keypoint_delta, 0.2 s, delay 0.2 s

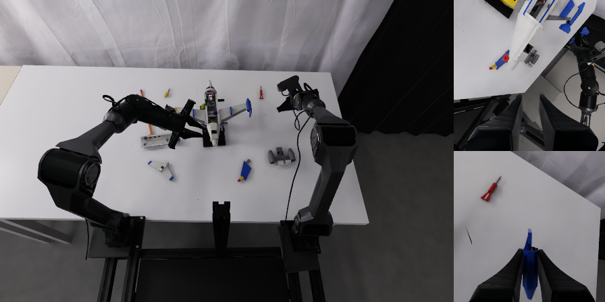R 289 809 701, 6 76 65, 89 -33 31, 18. L -69 699 471, 81 59 7, 43 -66 62, 20. Camera 918, 2 87 49, 100 -2 0

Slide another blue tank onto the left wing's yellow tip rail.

R455483471494465534459473527 L507475467502491517510490499
